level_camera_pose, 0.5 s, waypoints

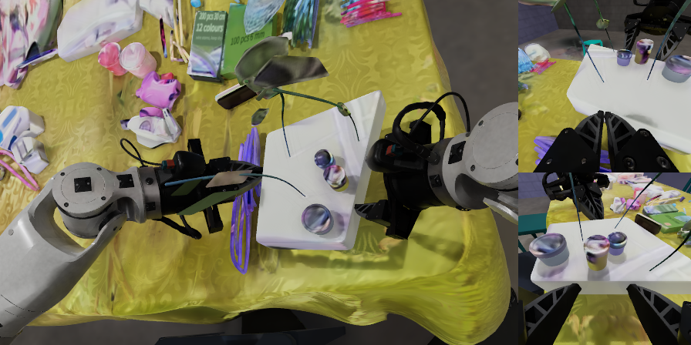R -86 610 212, -72 66 22, 30 0 95, 63. L -244 609 253, 79 57 24, 28 1 -96, 1. Camera 704, -35 86 36, 93 37 0
R478652303428566522530500595063 L439652313579557524528501404001

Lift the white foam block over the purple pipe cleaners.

R481656303427565522529500596064 L445655311580556521526499403002
